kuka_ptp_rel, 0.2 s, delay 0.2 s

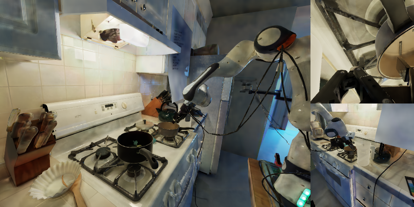R joints -39 22 23 -127 31 173 -35, 621 -183 90, 47 6 -88, 19 97 17, 55. Camera 271 677 413, 53 -83 -20, -84 -55 6

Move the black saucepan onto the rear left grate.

PTP_REL {A1 7.91, A2 0.37, A3 -3.02, A4 2.04, A5 -7.40, A6 -0.14, A7 11.68}
GRIP(87.5)
